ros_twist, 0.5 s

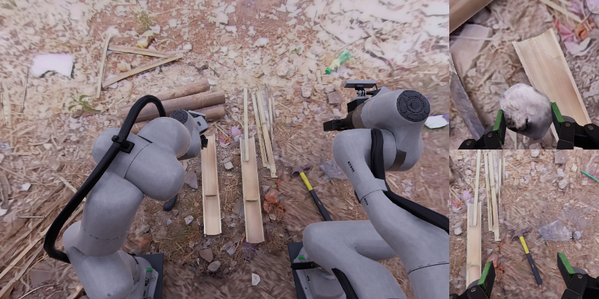R 346 -406 462, 48 -2 -88, 0 -100 2, 88. L 553 104 90, 25 -8 -96, -28 -96 0, 64. Camera -157 2 1194, 52 -3 -85, -7 -100 -1

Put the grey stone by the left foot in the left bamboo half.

right_twist: {linear: {x: 0.000, y: 0.000, z: 0.000}, angular: {x: 0.00, y: 0.00, z: 0.00}}
right_gripper: {position: 0.088}
left_twist: {linear: {x: -0.012, y: -0.103, z: -0.016}, angular: {x: 0.00, y: 0.00, z: -0.37}}
left_gripper: {position: 0.024}
